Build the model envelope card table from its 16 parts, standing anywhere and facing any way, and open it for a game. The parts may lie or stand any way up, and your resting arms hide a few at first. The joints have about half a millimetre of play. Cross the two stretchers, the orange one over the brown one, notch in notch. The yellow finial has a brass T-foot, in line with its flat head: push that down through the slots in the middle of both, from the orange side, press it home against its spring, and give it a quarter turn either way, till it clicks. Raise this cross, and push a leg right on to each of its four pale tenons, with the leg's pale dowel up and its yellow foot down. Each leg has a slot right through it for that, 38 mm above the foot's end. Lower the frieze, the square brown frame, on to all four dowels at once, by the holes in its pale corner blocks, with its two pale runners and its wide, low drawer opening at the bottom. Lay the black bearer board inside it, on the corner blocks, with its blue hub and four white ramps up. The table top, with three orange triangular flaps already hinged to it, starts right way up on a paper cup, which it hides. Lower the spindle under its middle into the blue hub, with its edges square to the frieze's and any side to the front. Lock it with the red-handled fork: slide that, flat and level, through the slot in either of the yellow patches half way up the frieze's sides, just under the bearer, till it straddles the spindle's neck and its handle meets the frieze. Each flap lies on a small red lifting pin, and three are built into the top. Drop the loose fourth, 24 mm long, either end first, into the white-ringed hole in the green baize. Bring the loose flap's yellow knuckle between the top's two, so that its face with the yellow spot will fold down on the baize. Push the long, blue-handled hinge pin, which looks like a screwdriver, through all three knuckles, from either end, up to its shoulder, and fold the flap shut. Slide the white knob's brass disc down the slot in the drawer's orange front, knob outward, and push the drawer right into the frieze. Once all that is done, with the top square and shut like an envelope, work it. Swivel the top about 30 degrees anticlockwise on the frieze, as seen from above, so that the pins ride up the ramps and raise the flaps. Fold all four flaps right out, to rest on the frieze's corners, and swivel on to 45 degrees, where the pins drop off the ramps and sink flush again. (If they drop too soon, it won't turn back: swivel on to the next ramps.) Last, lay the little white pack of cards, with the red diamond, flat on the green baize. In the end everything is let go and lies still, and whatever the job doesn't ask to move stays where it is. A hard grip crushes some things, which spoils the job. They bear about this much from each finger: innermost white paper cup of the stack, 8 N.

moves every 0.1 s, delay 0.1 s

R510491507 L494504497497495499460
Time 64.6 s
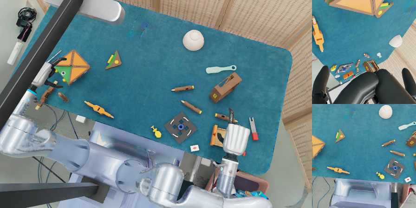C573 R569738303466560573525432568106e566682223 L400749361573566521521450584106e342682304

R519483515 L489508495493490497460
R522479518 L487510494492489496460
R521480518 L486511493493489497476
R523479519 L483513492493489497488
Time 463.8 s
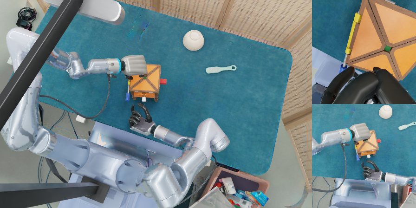C573 R476767330487482597430571504030e551705282 L476753361500597477596506528028e419643333

R483489496494506502500 L481485514498494494500
R484490499494506502500 L480487514498494495500
R482490501493508500500 L476486514497492493500
R476486500492509502500 L470484518496491493500
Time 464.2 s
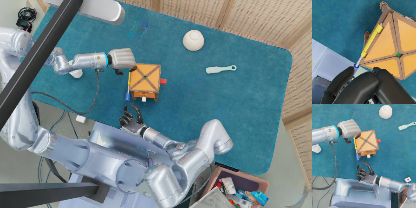C573 R468763329497489599430571505030e553704281 L465750365510595471592502538028e408641334

R484491500494506502500 L481488513498494495500
R492497504494504503500 L480489515502498498500
R498502510495504501500 L477489514
R497501511496504500500 L473489518
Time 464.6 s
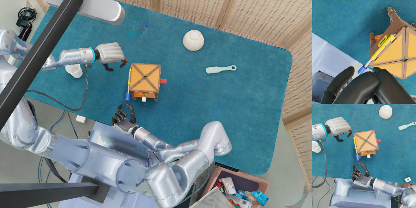C573 R465762331505498600429571505030e552706280 L455747368514594468590501543028e399640334

R496500509497503500500 L480490514503501499500
R497499505 L485492511502501498500
R498498502 L488493510
L489493509
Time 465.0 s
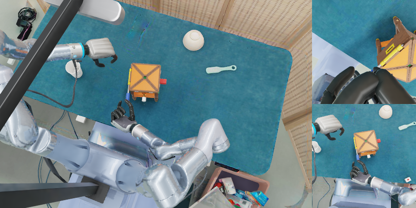C573 R464762333508501600430571505030e551706282 L447746372515594468590501543028e394640333

L492493508
L495493507
L496494507
L496494507
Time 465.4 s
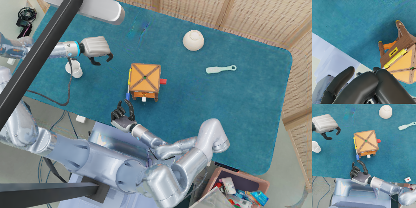C573 R464762334508500600429571505030e551706282 L443746373515594468590500543029e392640333

L495494507
L496493506
L498494505
L501494505
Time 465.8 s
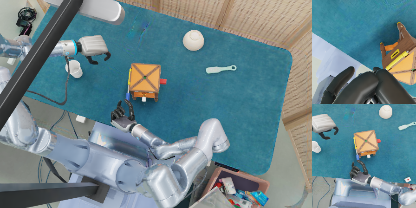C573 R464762334508501600429571505030e551706282 L441745374515594468590500543029e391640333

L502494504
L503494504
L503495503
L503495503
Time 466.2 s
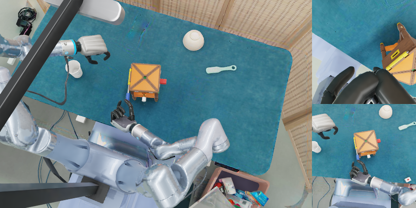C573 R464762334508501600429571505030e551706282 L441745374515594469590500543029e391640333

L502496503
L502497502
L501498501
hold
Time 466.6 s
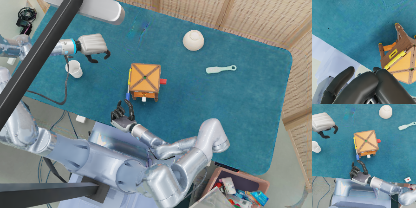C573 R464762334508501600429571505030e551706282 L441744375516594470590499543029e391640333

hold
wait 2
R504504503
R506507506
R508507508
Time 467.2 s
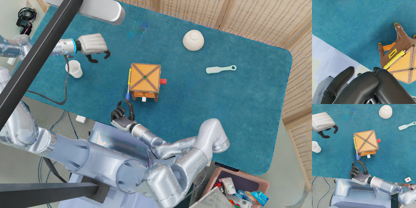C573 R465763334508501600429570505030e551706282 L442744375516594470590499543029e391640333

R505504505
R505503504
R505504504500499500500
R506505505
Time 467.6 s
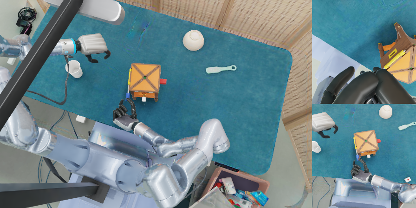C573 R466765336507501600429570504030e551705282 L442744375516594470590499543029e391640333

R504503504
R504503504
R504504504
R504503503
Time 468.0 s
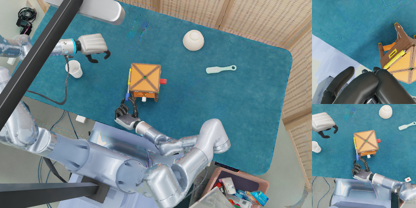C573 R468766338507501600429570504030e551705282 L442744375516594470590499543029e391640333

R502501501
hold
hold
R500501500500500500468
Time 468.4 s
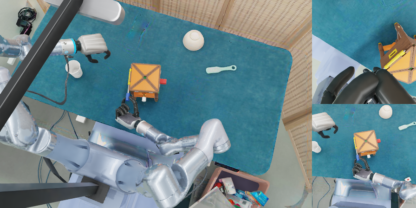C573 R468766338507501600429570504030e552705282 L442744375516594470590499543029e391640333

R500501500500500500468
R500501500501500500491
R500500499500500500491
R500500499500500500490
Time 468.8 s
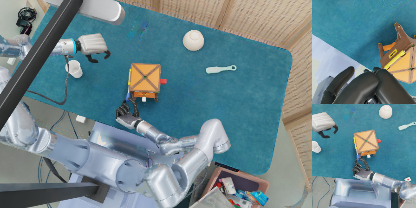C573 R468766338507500600429570505013e552705282 L442744375516594470590499543029e391640333

hold
hold
hold
hold
R506500498500493500490
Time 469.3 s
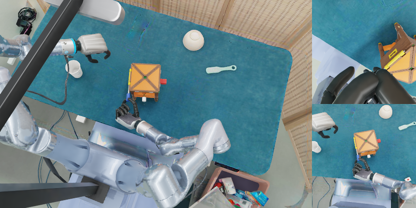C573 R468766338507500600429570504013e552703282 L442744375516594470590499543029e391640333

R512500495500486500490
R518502494502483497490
R517502493502483497490
R516502493502484497490
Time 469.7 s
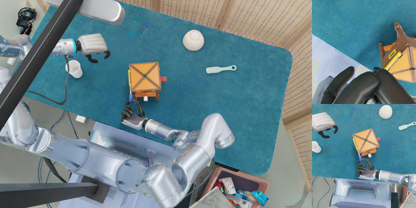C573 R474766336487501599428569489013e552696286 L442744375516594470590499543029e391640333

R516501493502485498490
R515501495501486499490
R514500496501487499490
R509500498501491499490
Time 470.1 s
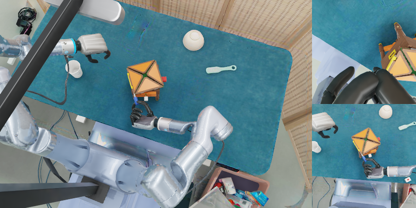C573 R480766333468501595432570476013e549692291 L442744375516594470590499543029e391640333

R506501498501493499490
R505501498501493500490
R506500498501493500490
R504500499500495499490
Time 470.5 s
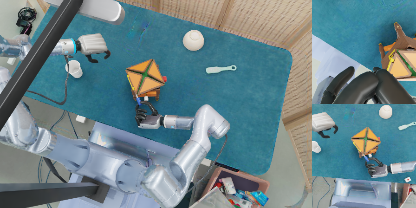C573 R483766332459500591435570471013e547693292 L442744375516594470590499543029e391640333

R504500500500495499490
R506500499500494500490
R505501499501495500490
hold
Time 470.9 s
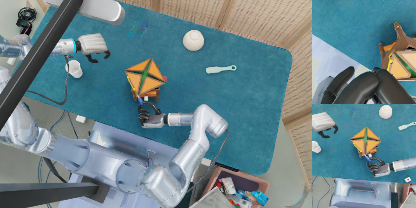C573 R485766332453500588438571467013e546694293 L442744375516594470590499543029e391640333

hold
hold
hold
L515499501500496500516
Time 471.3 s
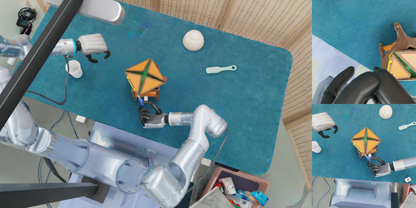C573 R485766332453500588438571467013e546695293 L442744375516594470590499543029e392640333

L530497502500492500516
L539496500500490500510
L538499499499491500500
L538501498498492499500
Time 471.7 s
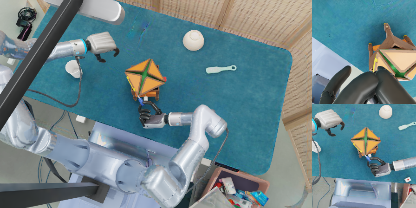C573 R485766332453500588438571466013e546695293 L454743376519595473585498553040e398638332

L538502498499493500500
L524502497499495500500
L524504495499496500500
L529507496499495500500
